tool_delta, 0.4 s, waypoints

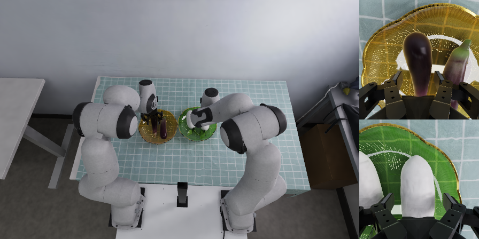R 153 1210 606, 1 100 0, 100 -1 -6, 80. L -180 1209 597, 2 97 -24, 100 0 8, 53. Camera 1255, -1 89 46, 100 1 0

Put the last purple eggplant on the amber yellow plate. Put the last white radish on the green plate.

R496532392500500500501 L473468395500500500501
